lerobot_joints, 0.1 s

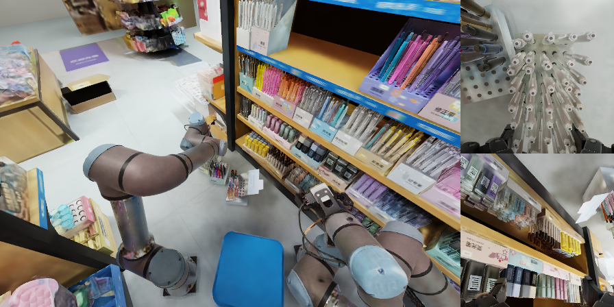R joints 127 -164 136 -113 -128 24, 150 -230 423, 86 -12 -50, 11 99 -5, 88. L joints 65 -69 101 -136 -92 10, 639 140 132, 21 -15 -97, 56 83 0, 67. Camera -129 68 966, 65 -4 -76, -9 -100 -3
{"right_j1.pos": 127.1, "right_j2.pos": -163.8, "right_j3.pos": 136.0, "right_j4.pos": -112.8, "right_j5.pos": -127.9, "right_j6.pos": 24.5, "right_grip.pos": 100, "left_j1.pos": 64.6, "left_j2.pos": -68.9, "left_j3.pos": 101.1, "left_j4.pos": -136.4, "left_j5.pos": -92.1, "left_j6.pos": 9.6, "left_grip.pos": 77}

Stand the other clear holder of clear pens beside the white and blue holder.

{"right_j1.pos": 127.1, "right_j2.pos": -163.8, "right_j3.pos": 136.0, "right_j4.pos": -112.8, "right_j5.pos": -127.9, "right_j6.pos": 24.5, "right_grip.pos": 100, "left_j1.pos": 67.1, "left_j2.pos": -68.4, "left_j3.pos": 99.2, "left_j4.pos": -133.8, "left_j5.pos": -96.2, "left_j6.pos": 26.1, "left_grip.pos": 31}
